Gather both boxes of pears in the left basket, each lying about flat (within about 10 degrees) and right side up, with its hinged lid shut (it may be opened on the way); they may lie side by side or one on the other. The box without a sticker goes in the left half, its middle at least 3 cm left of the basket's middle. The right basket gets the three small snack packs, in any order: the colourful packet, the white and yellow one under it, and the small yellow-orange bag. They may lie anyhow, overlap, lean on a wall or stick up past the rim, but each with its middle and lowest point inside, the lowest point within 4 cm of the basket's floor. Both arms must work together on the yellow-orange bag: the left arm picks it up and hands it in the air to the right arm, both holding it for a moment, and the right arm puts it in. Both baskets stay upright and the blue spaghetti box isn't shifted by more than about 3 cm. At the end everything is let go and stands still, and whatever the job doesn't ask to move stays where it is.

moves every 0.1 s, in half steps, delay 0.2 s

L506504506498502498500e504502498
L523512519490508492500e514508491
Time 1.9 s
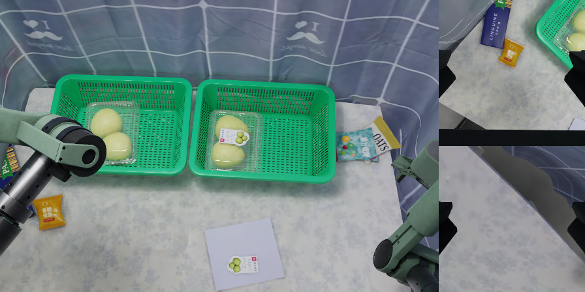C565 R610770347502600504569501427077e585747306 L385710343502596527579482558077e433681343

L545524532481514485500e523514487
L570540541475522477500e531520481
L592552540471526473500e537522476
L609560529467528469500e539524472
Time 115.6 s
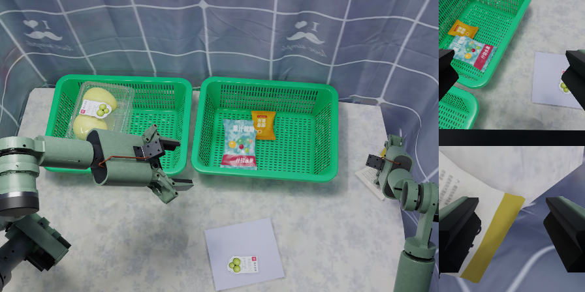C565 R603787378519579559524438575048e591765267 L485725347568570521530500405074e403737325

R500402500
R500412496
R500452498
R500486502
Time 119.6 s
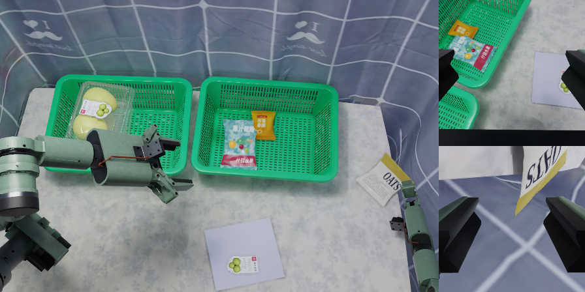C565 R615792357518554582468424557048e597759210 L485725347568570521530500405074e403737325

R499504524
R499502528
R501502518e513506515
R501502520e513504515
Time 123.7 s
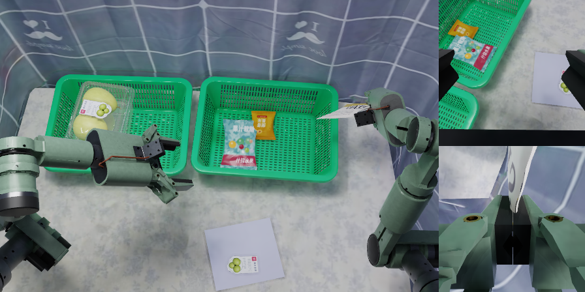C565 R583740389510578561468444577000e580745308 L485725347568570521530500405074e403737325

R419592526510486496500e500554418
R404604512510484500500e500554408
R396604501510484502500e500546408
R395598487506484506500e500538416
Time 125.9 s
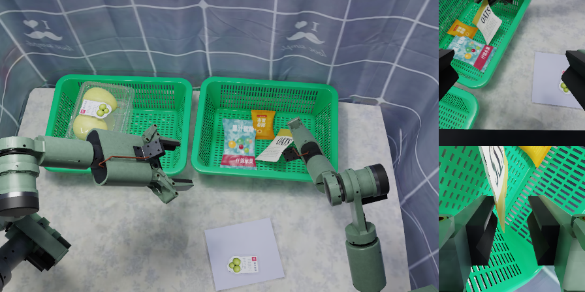C565 R548774390497570571455436562027e580762278 L485725347568570521530500405074e403737325

R508426466500500500512e512486544
R513422475500500500507
R511420479500500500508
R513420485500500500506
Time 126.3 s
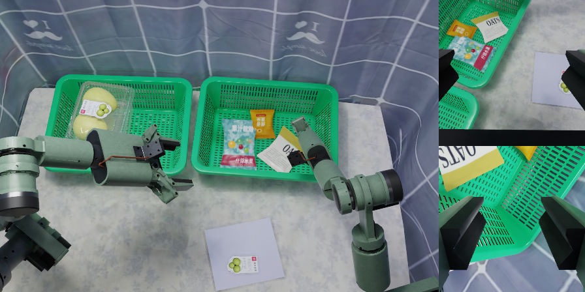C565 R550760382497571571455436562043e580760283 L485725347568570521530500405074e403737325

R512434491500500500505e505470562
R508452496e512474551
R506474500
R498492500
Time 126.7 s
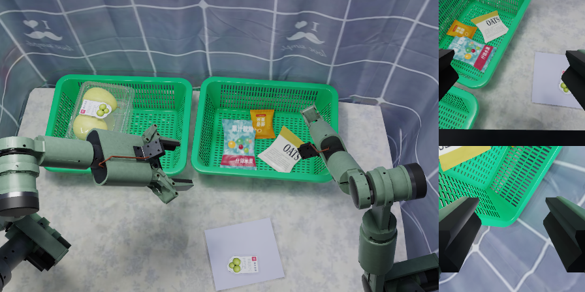C565 R552745379497571571455436562048e579754295 L485725347568570521530500405074e403737325

hold
hold
hold
hold
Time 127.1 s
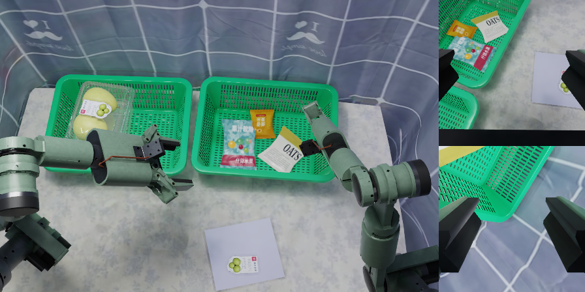C565 R553742380497570571455436562048e579753298 L485725347568570521530500405074e403737325

hold
hold
hold
hold
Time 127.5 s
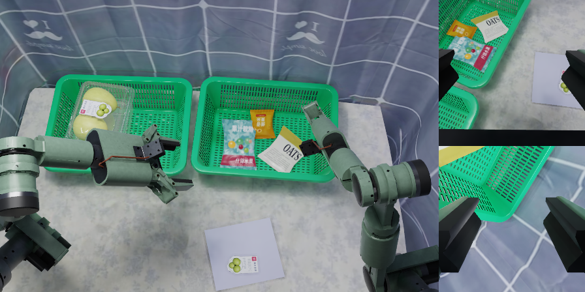C565 R553742380497570571455436562048e579753298 L485725347568570521530500405074e403737325

hold
hold
hold
hold
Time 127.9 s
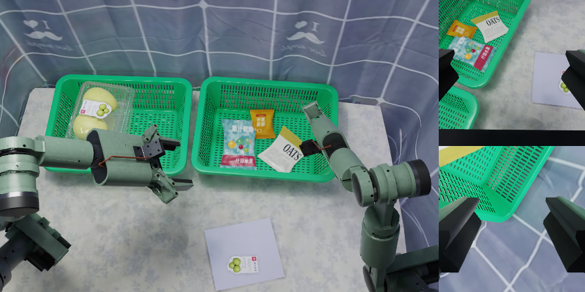C565 R553742380497570571455436562048e579753298 L485725347568570521530500405074e403737325

done
